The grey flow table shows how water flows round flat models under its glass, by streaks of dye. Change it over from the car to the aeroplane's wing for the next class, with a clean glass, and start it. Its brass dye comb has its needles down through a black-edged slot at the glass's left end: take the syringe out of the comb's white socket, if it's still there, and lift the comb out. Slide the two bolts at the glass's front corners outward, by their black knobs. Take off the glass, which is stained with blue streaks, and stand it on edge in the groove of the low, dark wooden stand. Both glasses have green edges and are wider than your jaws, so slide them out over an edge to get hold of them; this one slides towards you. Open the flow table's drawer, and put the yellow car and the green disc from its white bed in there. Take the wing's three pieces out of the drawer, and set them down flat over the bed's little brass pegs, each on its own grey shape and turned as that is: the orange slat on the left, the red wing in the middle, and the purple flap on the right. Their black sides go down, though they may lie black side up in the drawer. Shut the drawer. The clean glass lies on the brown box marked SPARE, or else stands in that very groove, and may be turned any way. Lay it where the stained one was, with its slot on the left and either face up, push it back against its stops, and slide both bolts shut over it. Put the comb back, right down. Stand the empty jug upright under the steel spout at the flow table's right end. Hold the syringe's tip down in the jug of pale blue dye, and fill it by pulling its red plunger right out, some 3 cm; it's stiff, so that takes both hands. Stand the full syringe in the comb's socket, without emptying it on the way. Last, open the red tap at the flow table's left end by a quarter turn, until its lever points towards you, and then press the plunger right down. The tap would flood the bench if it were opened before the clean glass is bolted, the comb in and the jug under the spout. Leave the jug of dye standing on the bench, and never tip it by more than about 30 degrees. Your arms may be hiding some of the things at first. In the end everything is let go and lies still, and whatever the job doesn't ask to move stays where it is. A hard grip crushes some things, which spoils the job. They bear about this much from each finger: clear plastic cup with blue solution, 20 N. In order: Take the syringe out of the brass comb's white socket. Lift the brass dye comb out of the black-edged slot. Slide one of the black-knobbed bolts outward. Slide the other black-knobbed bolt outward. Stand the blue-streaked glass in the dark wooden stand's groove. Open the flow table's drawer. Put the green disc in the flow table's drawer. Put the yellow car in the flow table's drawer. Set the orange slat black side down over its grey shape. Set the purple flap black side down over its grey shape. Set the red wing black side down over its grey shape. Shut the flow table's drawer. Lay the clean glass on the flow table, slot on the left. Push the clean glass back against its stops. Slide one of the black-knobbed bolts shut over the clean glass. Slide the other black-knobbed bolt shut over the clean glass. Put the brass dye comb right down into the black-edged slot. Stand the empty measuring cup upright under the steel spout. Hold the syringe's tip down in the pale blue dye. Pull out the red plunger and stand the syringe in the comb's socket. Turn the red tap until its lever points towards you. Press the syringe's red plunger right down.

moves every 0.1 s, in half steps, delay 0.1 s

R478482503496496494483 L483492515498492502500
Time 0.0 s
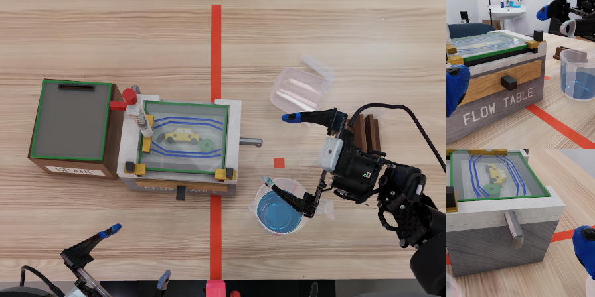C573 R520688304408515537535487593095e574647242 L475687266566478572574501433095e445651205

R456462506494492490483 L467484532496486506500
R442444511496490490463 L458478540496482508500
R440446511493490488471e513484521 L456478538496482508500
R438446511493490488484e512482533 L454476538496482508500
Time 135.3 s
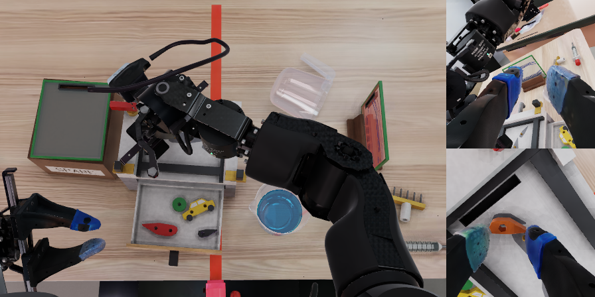C573 R478694311484598514569501572027e534638279 L471642264600499507506557418020e407599231

R502512500
R502508498
R502504498
hold
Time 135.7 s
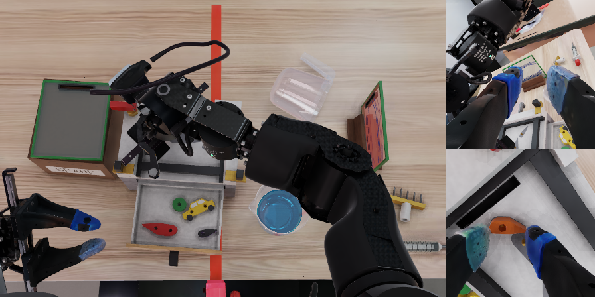C573 R478695311484598514569501572027e534639279 L471642264600499507506557418020e407599231

R502504498
R502504498
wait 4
R502502500498502498514
R502502498498502498513
R500500500500500500509
R496494502
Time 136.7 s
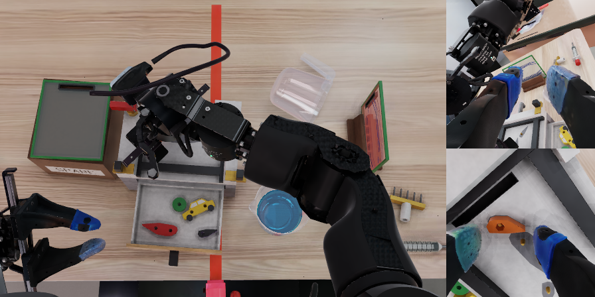C573 R479696311485598513569501572038e534639279 L471642264600499507506557418020e407599231

R496494502
R498496502
R500484502
R504472500
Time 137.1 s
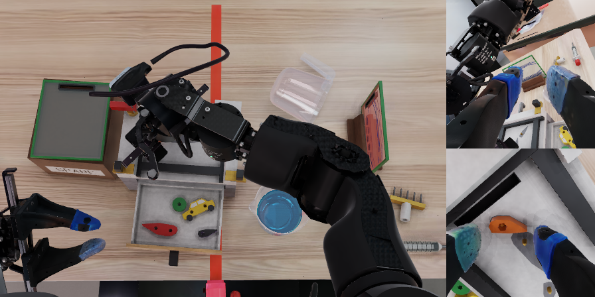C573 R478696311485598513569501572039e534639279 L471642264600499507506557418020e407599231

R506464498
R510462498
R510472494502496502500
R512484491502492504500
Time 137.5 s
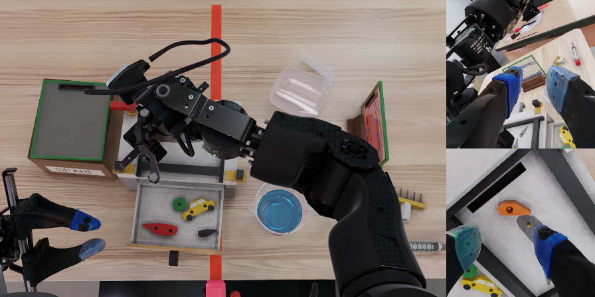C573 R479690309485598514568500573039e537638280 L471642264600499507506557418020e407599231

R517496481500486504496
R521502473500480504500
R524504465502472506493
R528506459502466506495
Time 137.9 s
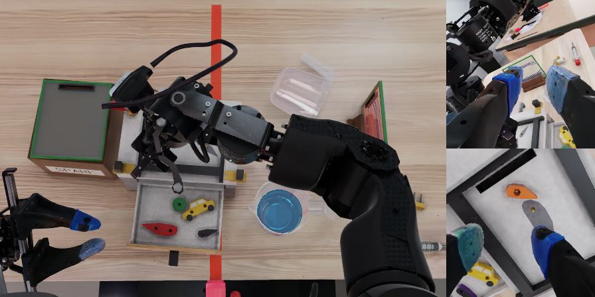C573 R481688305480597513559501581034e542638279 L471642264600499507506557418020e407599231

R530508459502464508493
R530508459502464508500e549518472
R532508456500464506500e546520468
R530506457500464508500
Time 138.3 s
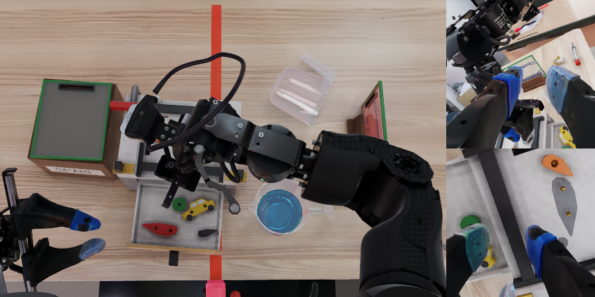C573 R485689297471595508535502594027e552640276 L471642264600499507506557418020e407599231

R530508455502464508500
R534510452504466508500
R537514444502464506500e548514456
R539516442502464506500e546516448
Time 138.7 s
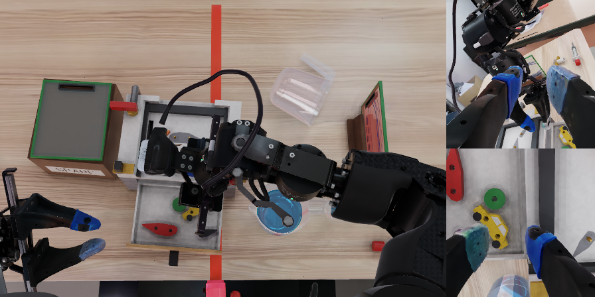C573 R489689289464593503513502599027e560641271 L471642264600499507506557418020e407599231

R535516444500472508500
R534516452500476506500
R527512469500484502500
R519512475500488500500e515506475
